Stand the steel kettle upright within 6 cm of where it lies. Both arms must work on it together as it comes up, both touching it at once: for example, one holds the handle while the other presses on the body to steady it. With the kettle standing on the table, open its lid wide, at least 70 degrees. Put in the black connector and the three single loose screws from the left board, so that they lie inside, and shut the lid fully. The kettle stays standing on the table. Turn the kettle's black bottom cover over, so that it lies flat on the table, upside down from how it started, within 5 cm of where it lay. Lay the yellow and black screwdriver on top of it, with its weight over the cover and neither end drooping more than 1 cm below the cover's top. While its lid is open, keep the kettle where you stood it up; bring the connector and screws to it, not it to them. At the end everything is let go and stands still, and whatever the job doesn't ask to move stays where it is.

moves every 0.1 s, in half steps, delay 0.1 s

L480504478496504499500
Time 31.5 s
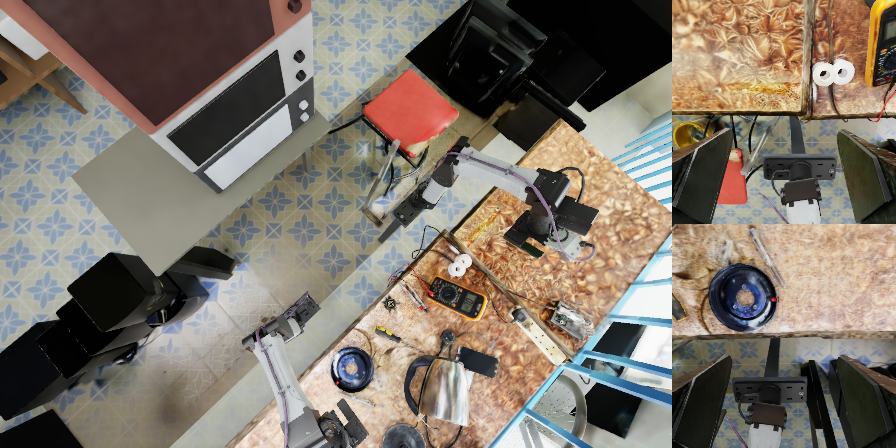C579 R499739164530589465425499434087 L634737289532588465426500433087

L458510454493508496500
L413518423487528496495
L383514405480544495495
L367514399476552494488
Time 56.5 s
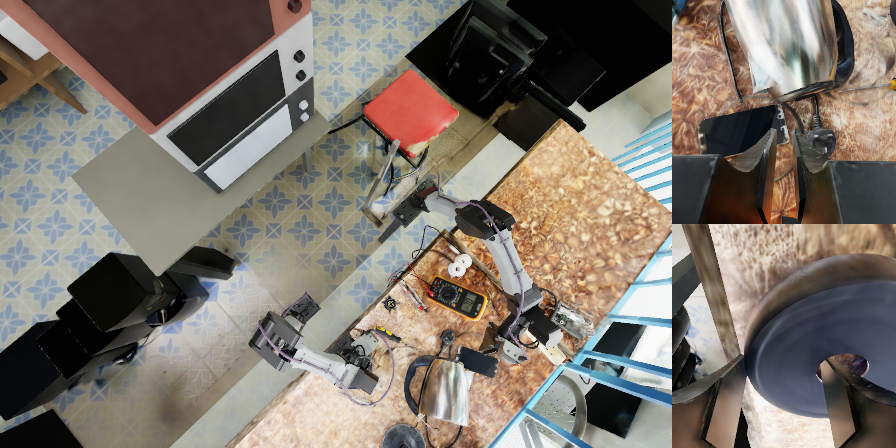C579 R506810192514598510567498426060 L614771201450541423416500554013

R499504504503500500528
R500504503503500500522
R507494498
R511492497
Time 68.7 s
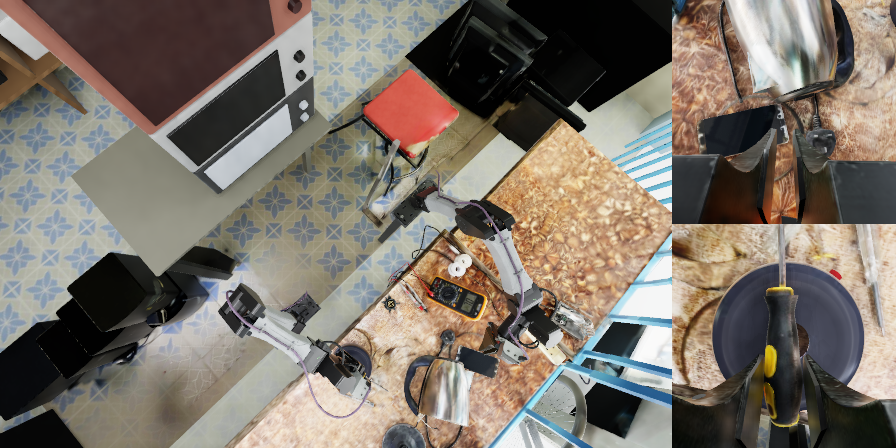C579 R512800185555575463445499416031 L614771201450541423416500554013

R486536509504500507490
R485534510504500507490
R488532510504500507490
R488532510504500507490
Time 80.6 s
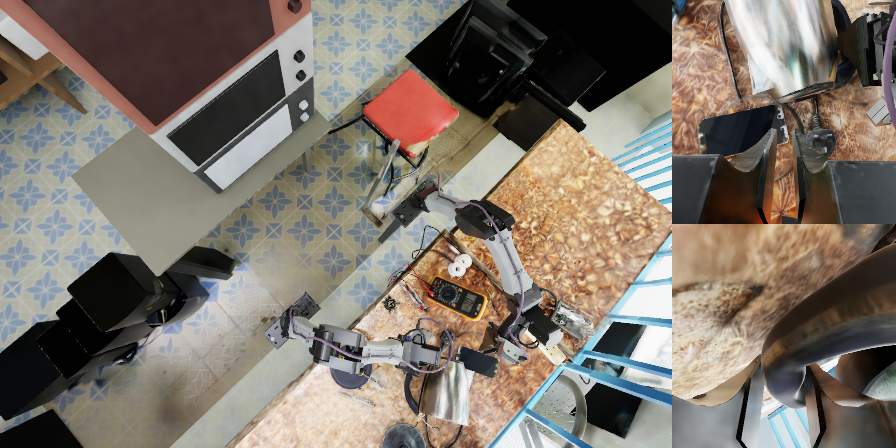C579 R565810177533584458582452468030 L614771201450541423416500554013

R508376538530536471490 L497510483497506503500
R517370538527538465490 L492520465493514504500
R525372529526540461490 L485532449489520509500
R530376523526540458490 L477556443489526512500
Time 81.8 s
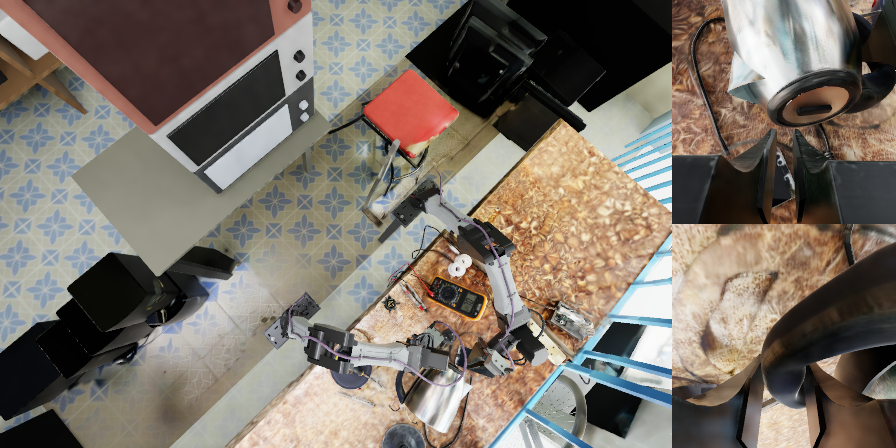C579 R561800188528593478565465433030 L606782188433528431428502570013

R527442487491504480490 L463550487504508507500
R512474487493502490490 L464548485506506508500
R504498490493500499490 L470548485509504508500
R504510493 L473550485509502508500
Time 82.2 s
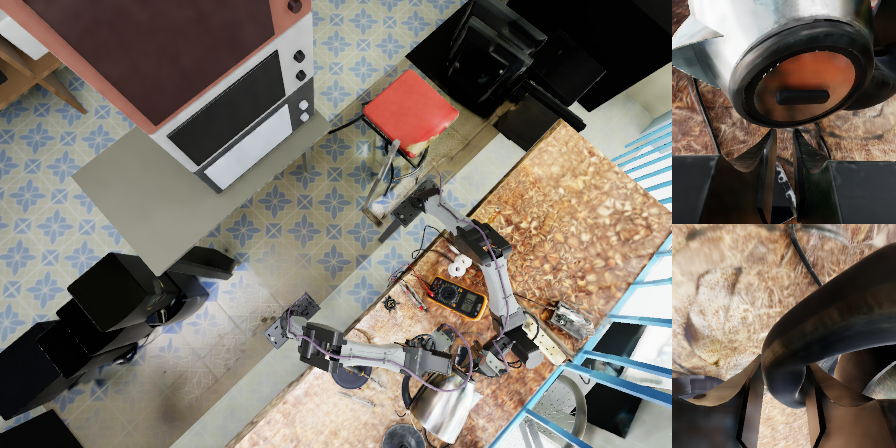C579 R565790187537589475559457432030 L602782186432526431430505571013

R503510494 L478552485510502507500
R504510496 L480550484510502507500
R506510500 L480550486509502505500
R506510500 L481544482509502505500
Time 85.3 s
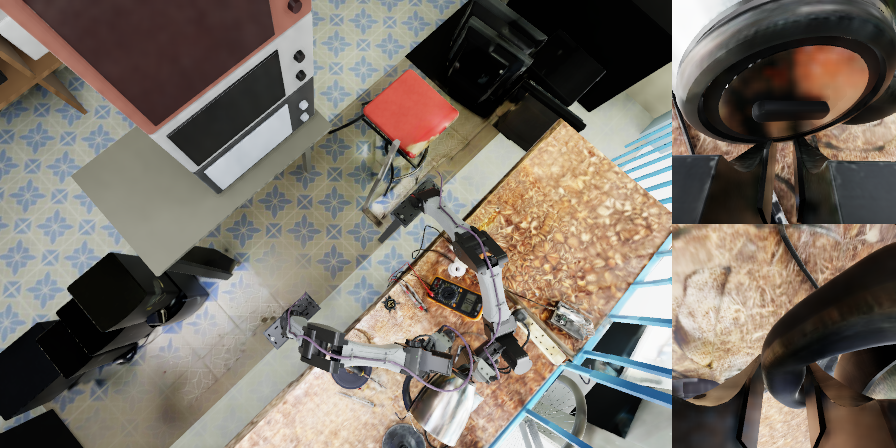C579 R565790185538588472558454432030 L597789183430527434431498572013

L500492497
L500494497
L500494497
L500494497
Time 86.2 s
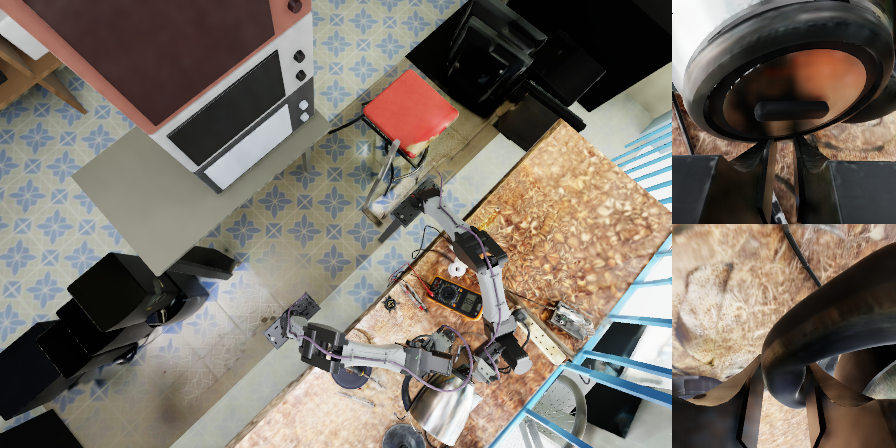C579 R565790185537589473558455432030 L597789183430527434431498572013

R509480528536494476490 L499460504500498497500
R511470532542494471490 L497448506
R511460535547494465490 L494434506500496494500
R512450536547494459490 L494424506498492493500
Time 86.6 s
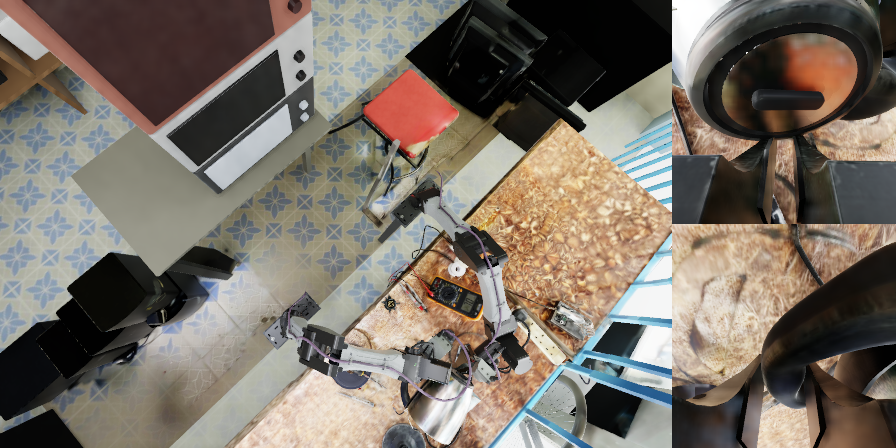C579 R564792186540591487557464426030 L597789183430528434431496572013

R517442538548496455490 L493416504500490492500
R521434536548496452490 L492414503500488492500
R528432535548496449490 L487424502503486491500
R528434535547494448490 L486430500504484493500
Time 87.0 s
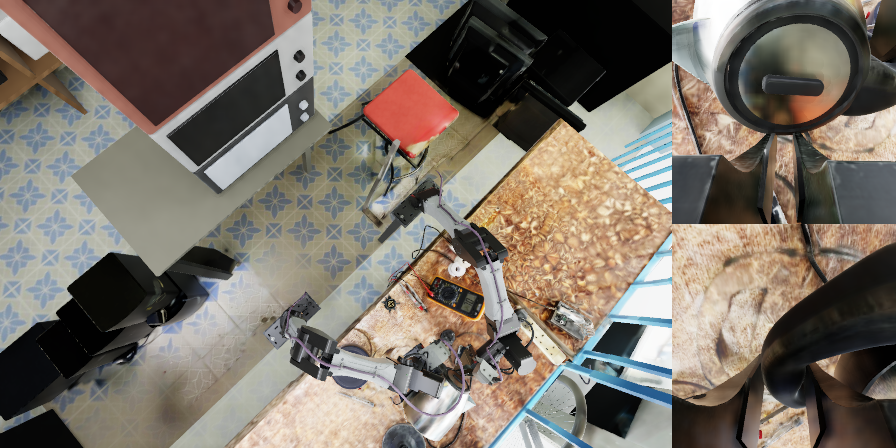C579 R563791189549587505552475419030 L597782183432529432429499571013

R526434533547494448490 L484436499508482494500
R525432535548492446490 L483438498508482497500
R525430532547492445490 L483442498507482496500
R525426532547492442490 L484442499507484496500
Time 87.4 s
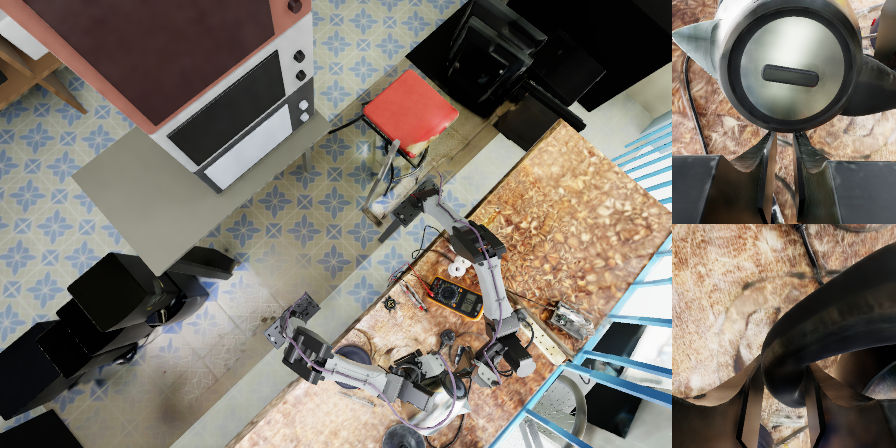C579 R563790191561577522548487413030 L595778182437533430426500567013

R523424533548490444490 L484450502508482497500
R522426535551490444490 L487462505511482500500
R518426533552490445490 L493486507517478500500
R512424531552490445490 L502506504520476499500
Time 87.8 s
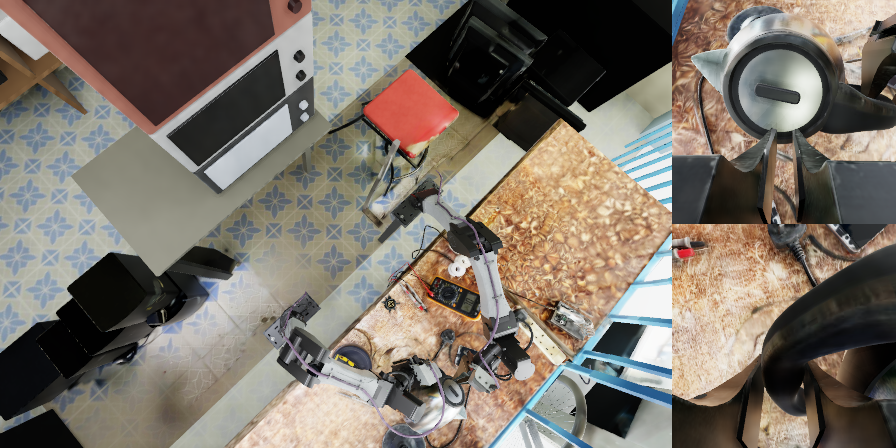C579 R564789192572560534546495411030 L590768181438531428425506566013

R503426523554492449490 L516526507525472499500
R498430520554492452490 L526532508527468498500
R492436523551490455490 L527534512527468498500
R488444524550488459490 L526534513527470498500
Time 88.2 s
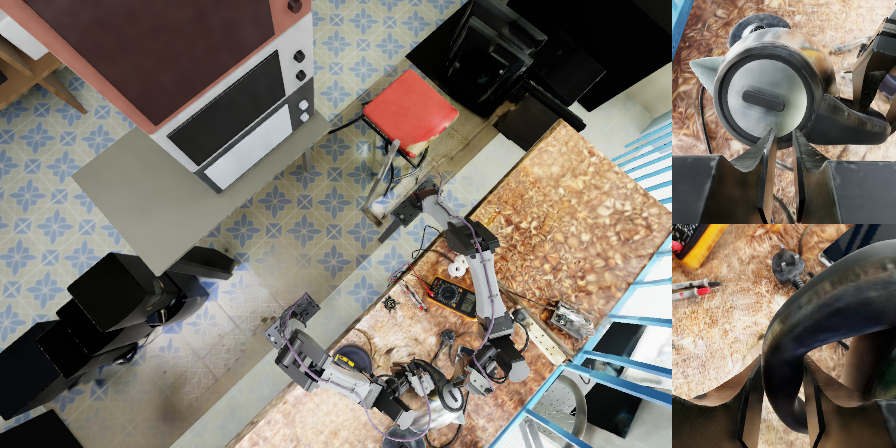C579 R565787192582539542544504410029 L588766179441532426423506564013

R487456526544486465490 L527534518527472498500
R485466522539486471490 L530538520528476499500
R483470517529488478490 L532540522527478501500
R479476516524490487490 L530538523527478501500
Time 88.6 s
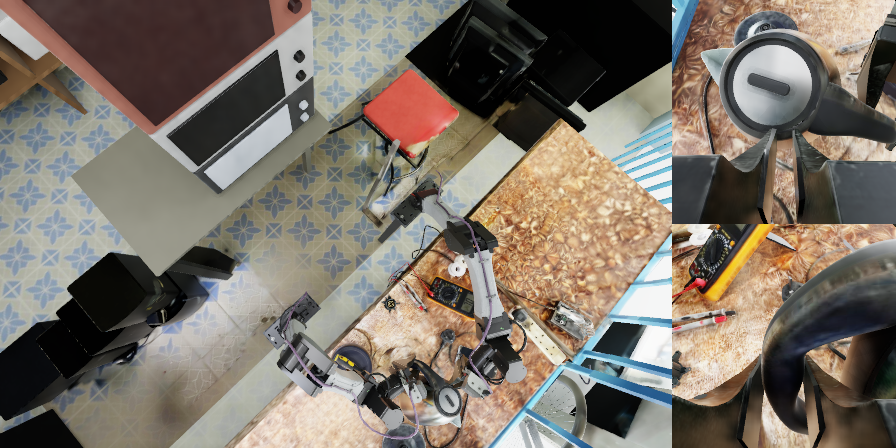C579 R565785193586521547546512412029 L587766178444534424421507561013

R478484515521490492490 L530540523527480501500
R476492513520492494490 L529540525527480501500
R478492512515492495490 L529540525527480501500
R476492513513492495490 L527536523526482502500
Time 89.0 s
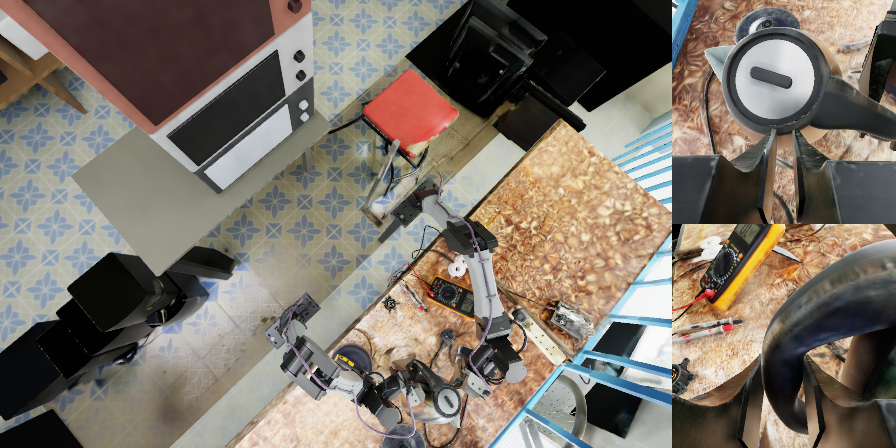C579 R565784193586513549547516413029 L588767179446536424420506559013

R479492513511494497490 L522530521520486502500
R478494512510494498490 L512524517516490501500
R478494512510494498490 L507518513510494501500
R478494512510494498490 L506516508507498501500
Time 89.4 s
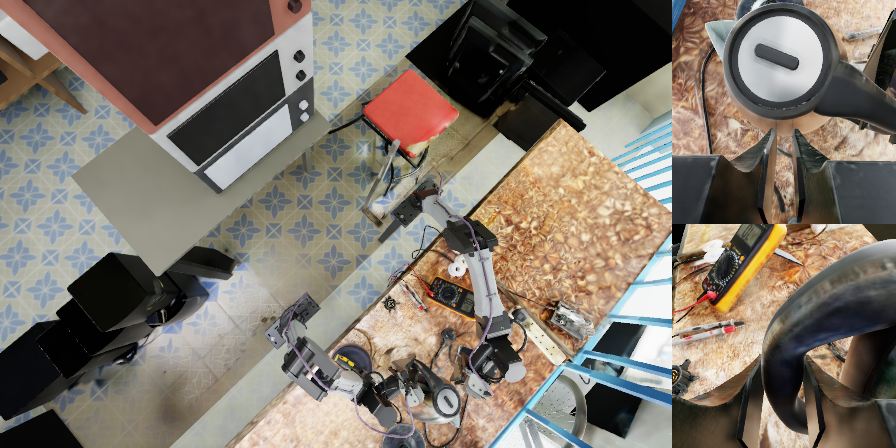C579 R565784194586511550548517414029 L589769181451541424416502555013

R480494509508494500490 L503514506
R486494503507498501490 L503508503
R492494500 L503506500
R496496499 L501504499
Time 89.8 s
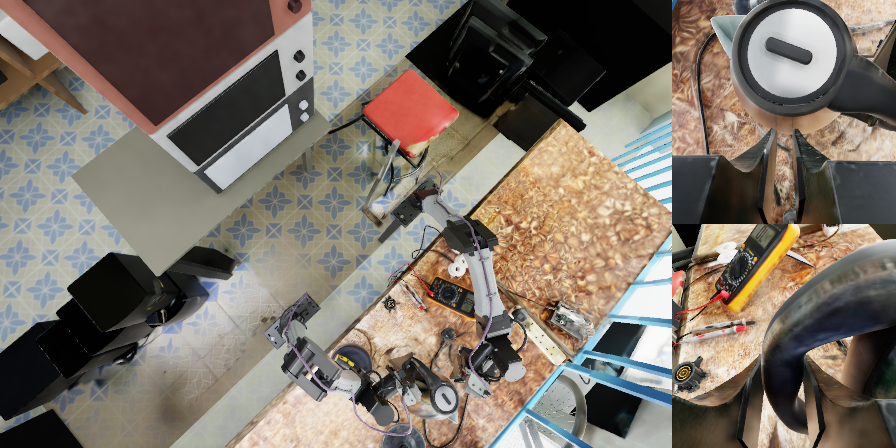C579 R563784195584509553551519416029 L590770182451543424416500554013

R499496499
L499504499
L499504499
L497504497
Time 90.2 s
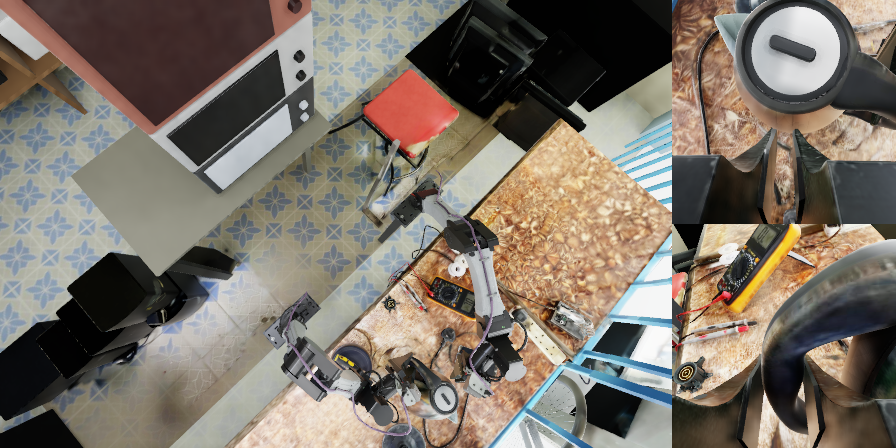C579 R563784195584508553551519416029 L590770182451543424416500554013

L499502499
hold
hold
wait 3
R501500496
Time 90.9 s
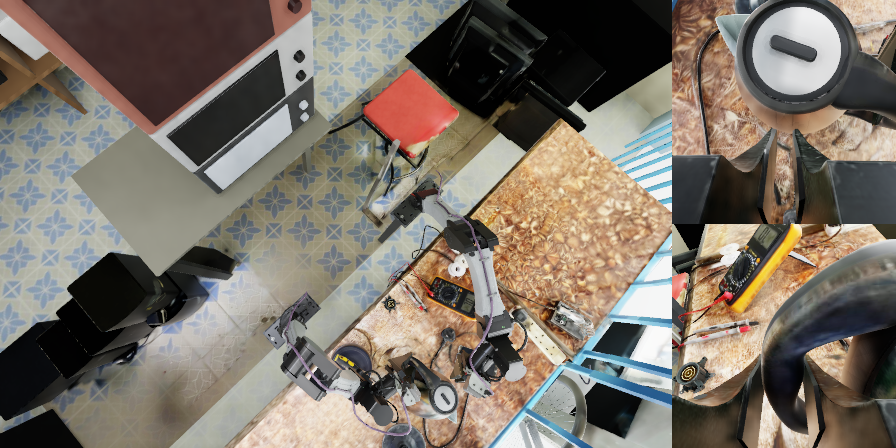C579 R562784196584509554551520416029 L590770182451543424416500554013

R501500496
R503500497
R503500497 L500504497
R503500497 L500504497
R504488496 L506504503
R504476498500500497490 L512504508
R510474498500496492490 L516504512
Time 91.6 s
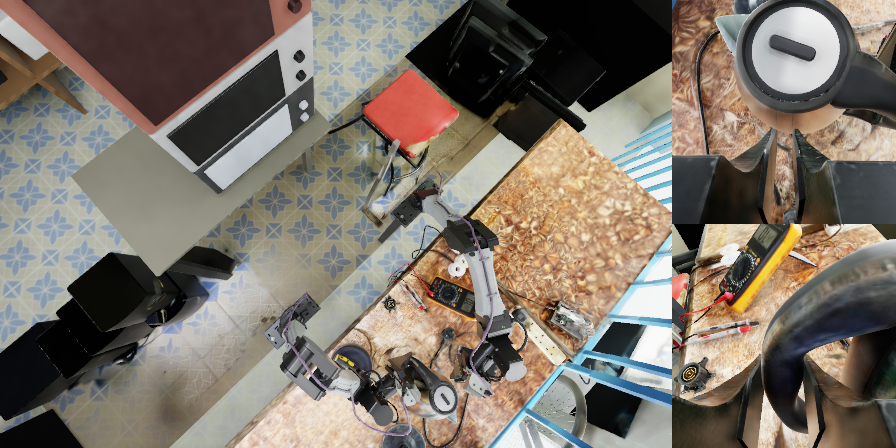C579 R562783196584509553551521416029 L590770182451543424416499554013

R517472500498494484490 L517504517
R521476501497492480490 L516496518
R524482501495490476490 L512488517
R524486501489488473490 L506480514494502497500
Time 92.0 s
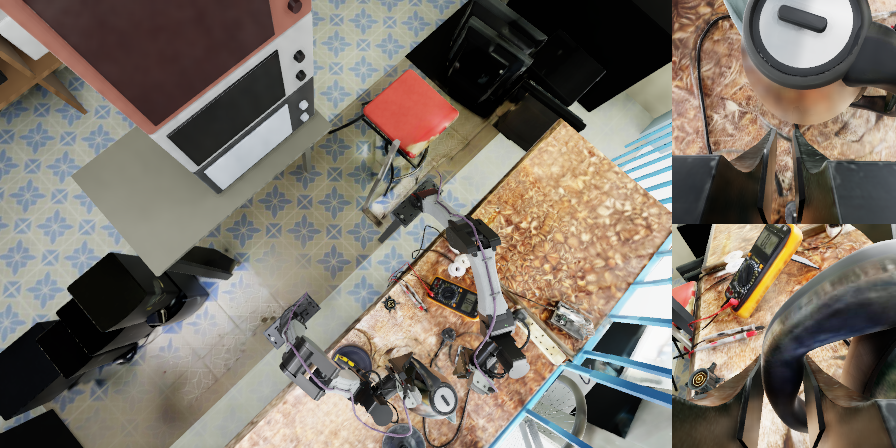C579 R563782196584507553549527417029 L594773184451544425416497554013

R523490502488488475490 L500476511494502497500
R521494504488488478490 L497472509493502496500
R521500504488488478490 L496466504491502497500
R521502504488490478490 L496466504491502497500
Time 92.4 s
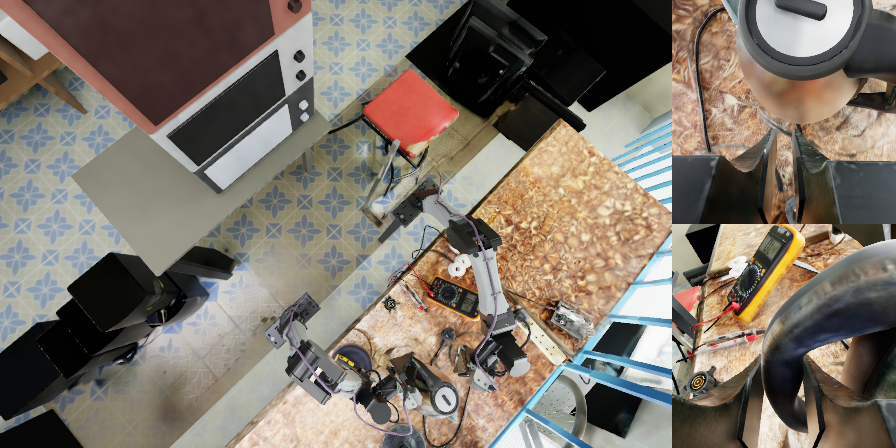C579 R564783196583504555552527419029 L594775185451545426416497554013

R521500504488492480490 L496464504491502497500
R520496502488494483490 L497466503491500497500
R520496502487494485490 L499474499493500496500
R520496502487494485490 L499490499
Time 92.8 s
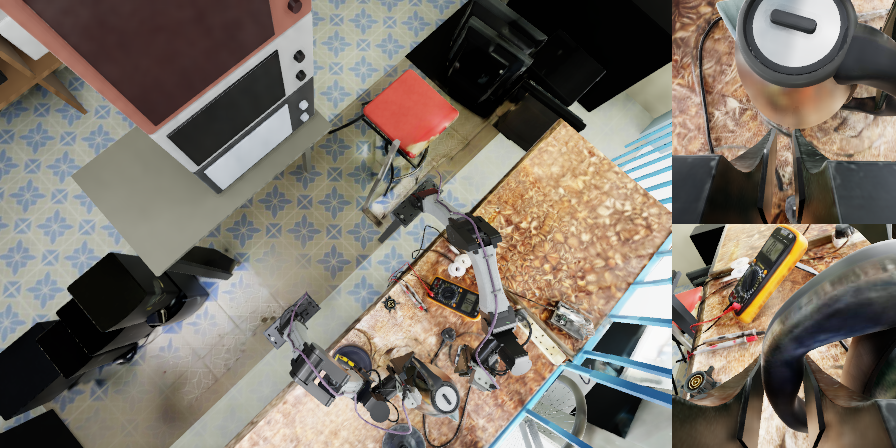C579 R564783196583502556554526420029 L594772186451544425416498554013

R520496502487494485490
R518494501488496486490 L499508499
R513494498490498488490 L499508499
R508492497491500489490 L499508499
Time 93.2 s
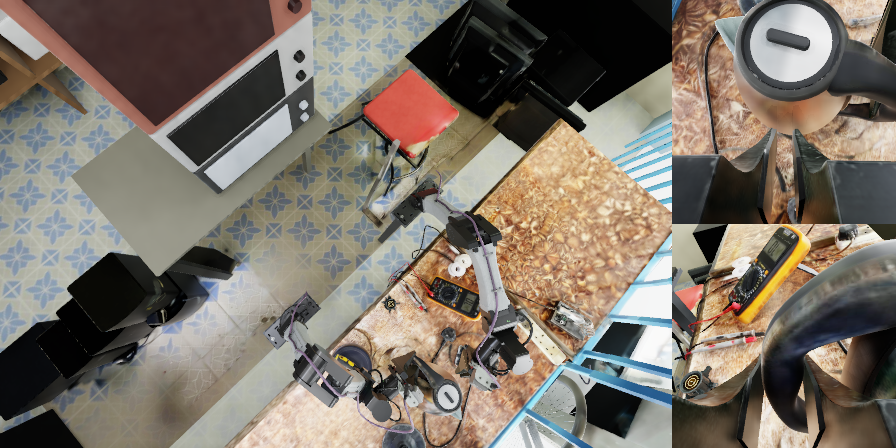C579 R565784197581501558557523421029 L594770185451542424416500554013

R506490494491500489490 L501508499
R504488493493502490490 L501508499
R504488493494502492490 L501508499
R504488493494502494490 L501508499
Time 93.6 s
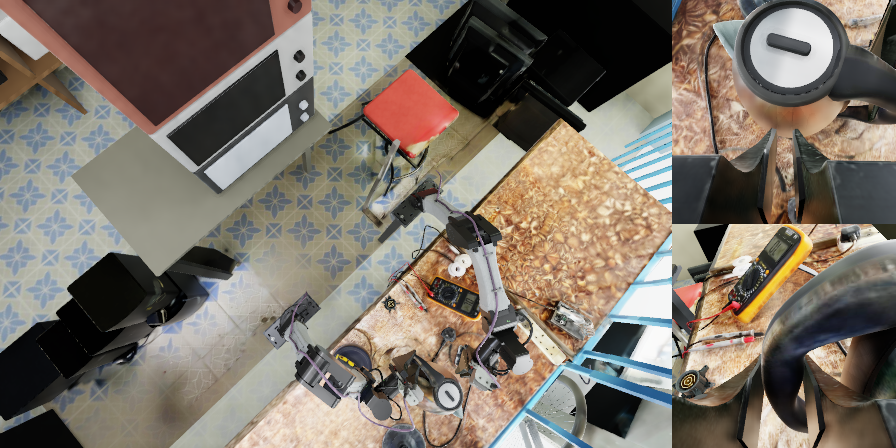C579 R566784197581500559558521421029 L594770185451542424416501554013

R504488493494502494490 L503508500
R504488493494502494490 L503506500
R504488493494502494490 L501506499
R504488493494502494490 L501506499
R503490494496502496490 L503506500
R501492496 L501506499
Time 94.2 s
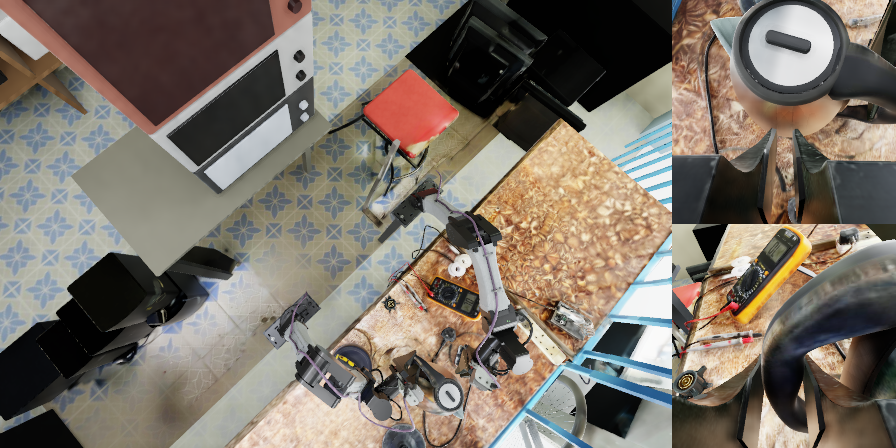C579 R566784197581500559558520421029 L594770185451542424416501554013

R500492497 L501506499
R500492497 L500506500
R500492497 L500504500
R500492497 L500504500
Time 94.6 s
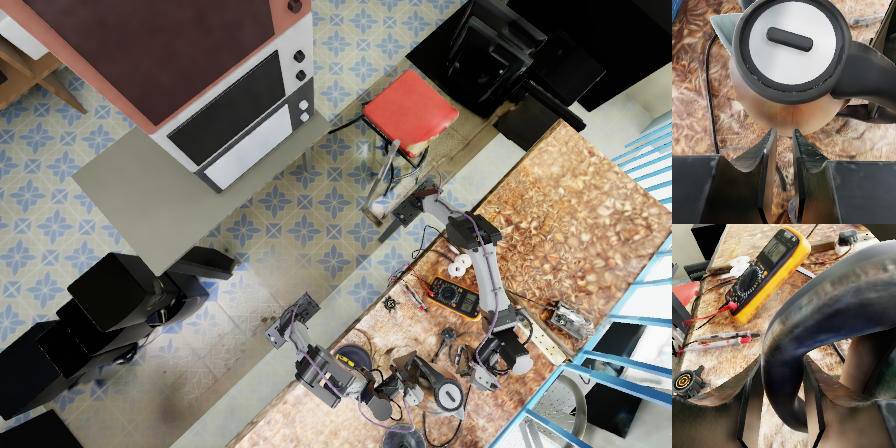C579 R566784197581500559558519421029 L594770185452543424416501554013

R499492499 L500504500
R499494499 L500504500
R499494499 L500504500
R500494500 L500504500
R500494500 L500504500
R500494500 L500504500
hold
L500504500
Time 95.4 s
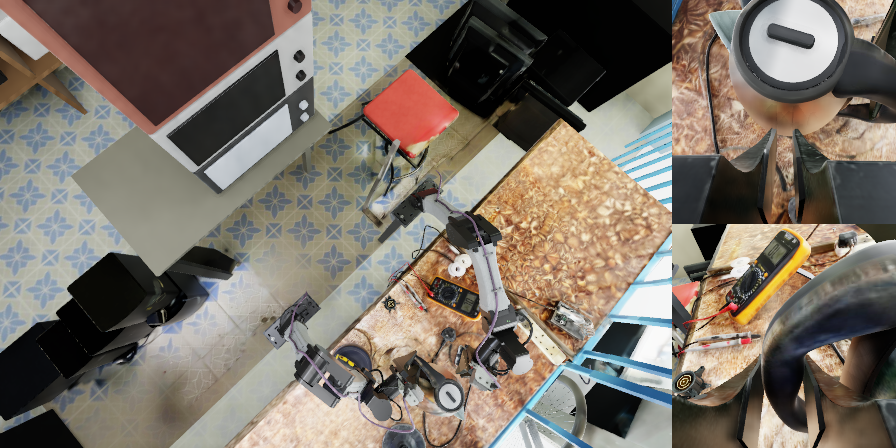C579 R566783197581500559558518421029 L594770185452543424416501554013

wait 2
R501506499 L500504500
R504512498
R504514498
R506518497
R501524496
R498528493
R493532490
R490536490
R490536490
R486540489
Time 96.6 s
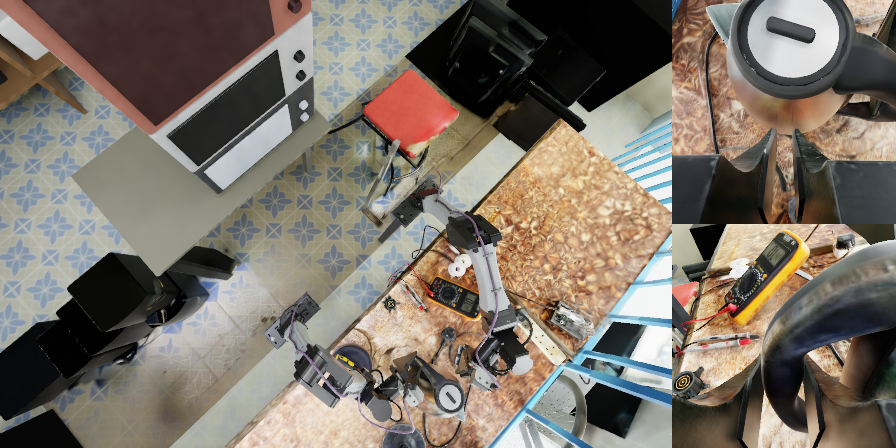C579 R566783196581499559558517420029 L594770185452543424416501554013

R483546492
R483546495
R482548499504498504490
R480548501504496504490
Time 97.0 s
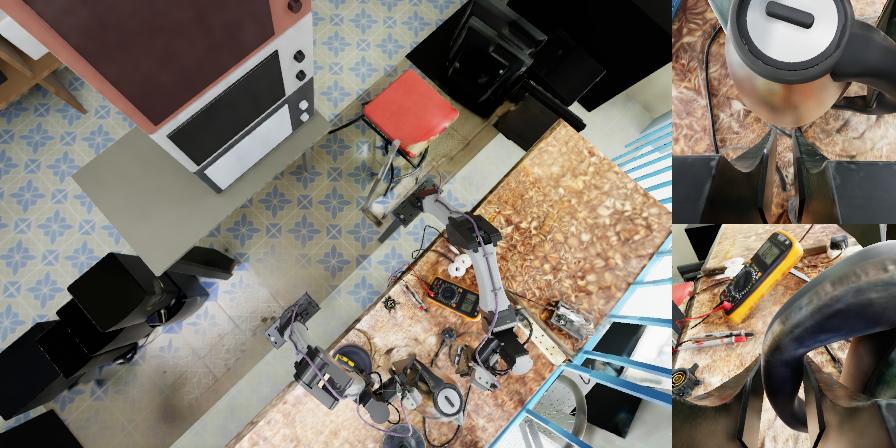C579 R566783194582499558557515419029 L594770185452543424416501554013

R480548503504496504490
R479550505506496506490
R482548508507498507490
R482548508509498508490
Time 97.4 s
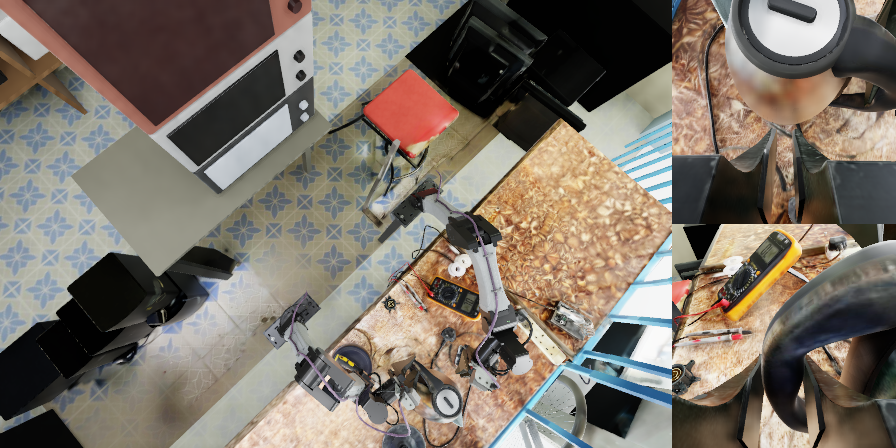C579 R565783193581498558558513419029 L594770185452543424416501554013

R483548509507498510490
R483550509509498511490
R485544507509498511490
R490530504506498506490
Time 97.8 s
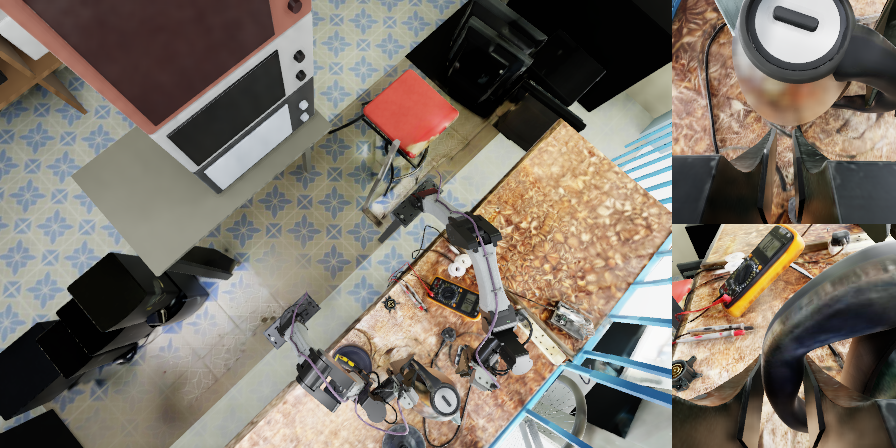C579 R564785194581498558558514420029 L594770185452543424416501554013

R494522503507500507490
R497518503507500507490
R497516503509502511490
R499514501509502511490
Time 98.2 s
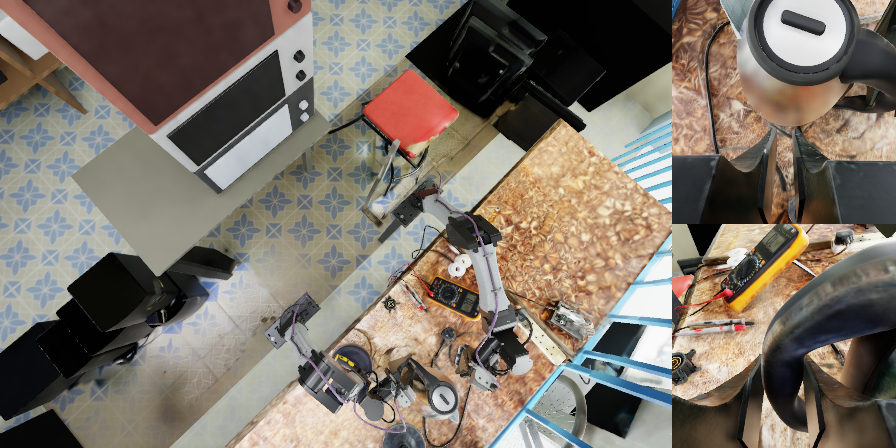C579 R563787194580498560560511421029 L594770185452543424416501554013

R500514503509502511490
R500514503509502511490
R499514501509502511490
R499514501509502511490
R499514501510502510490
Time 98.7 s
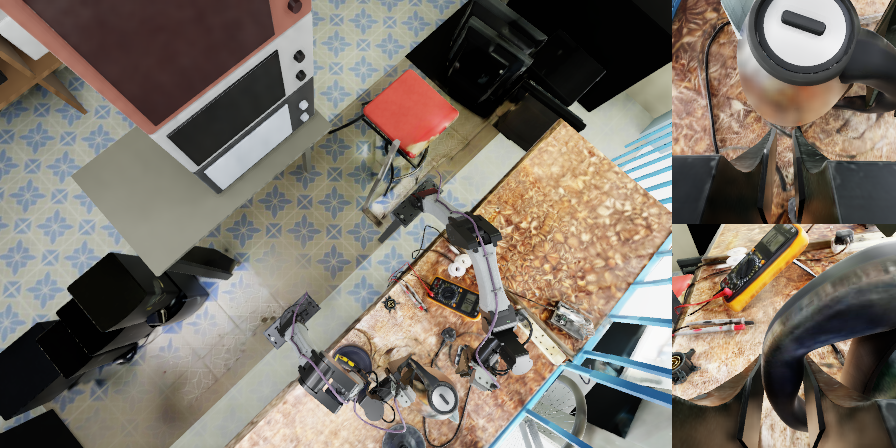C579 R563787194580498560560511421029 L594770185452543424416501554013

R497512503510502510490
R499510501510502510490
R499512501510502510490
R499510501509502508490
R499510501509500508490
R499510501509500508490
R499510501509500508490
R499510501509500508490
R500500503509500508490
R502488504509500508490
R507482507507500507490
R512476511507500507490
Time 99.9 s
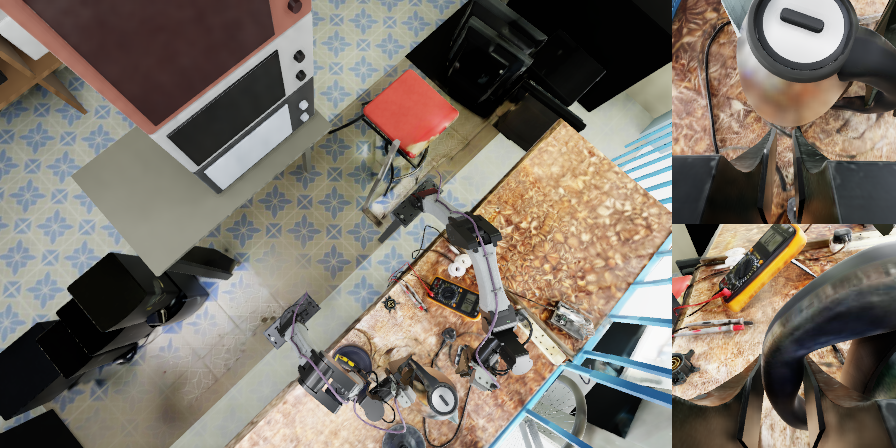C579 R563787194581498559559512420029 L594770185452543424416501554013

R519478518504498504490
R526478525
R526484528
R523488528499492499490
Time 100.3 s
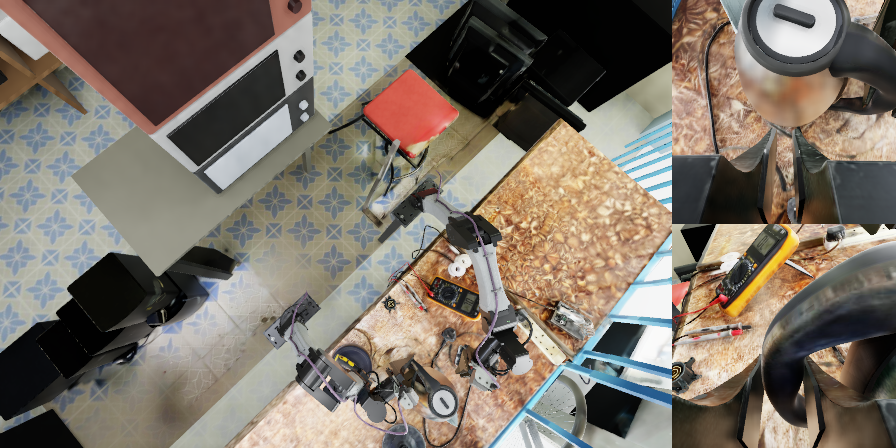C579 R565786193583499556555517418029 L594770185452543424416501554013

R518492525499490499504
R512494522497490497500
R506498520498490496507
R502500518498490496500
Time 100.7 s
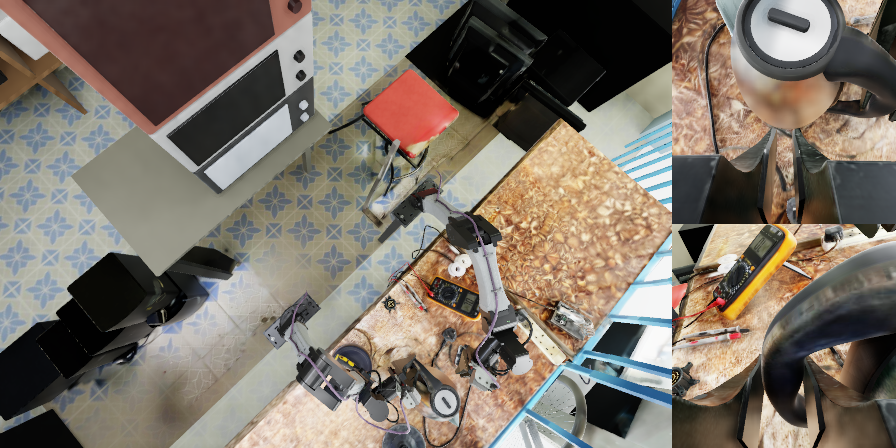C579 R566786194583500555554518418029 L594770185452543424416501554013

R498504514499490499500
R495508511499490499500
R495508511499490499500
R490510507499490499500
R486512503499490499500
R487512505499490499500
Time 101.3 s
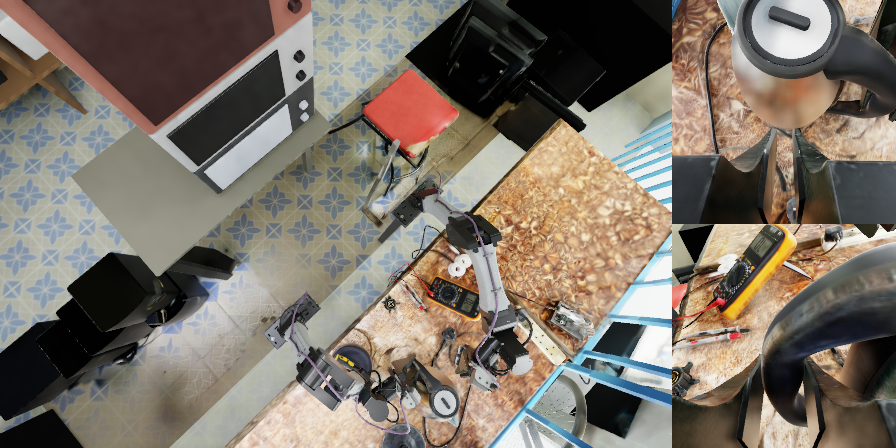C579 R566786194583500555554518418029 L594770185452543424416501554013

R487512507500490497508
R488512510498490496500
R488510510498490496500
R489508509497490497500
